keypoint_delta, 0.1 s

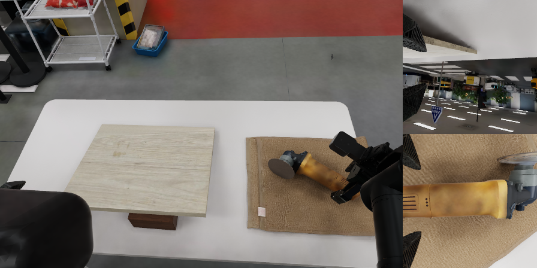R 360 856 422, -16 95 27, 63 -11 77, 88. L -528 731 374, 45 21 87, 2 -98 22, 50. Camera 886, -5 80 59, 100 7 0

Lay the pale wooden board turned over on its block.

R501500499502500504497501496 L500500500500500500500500500
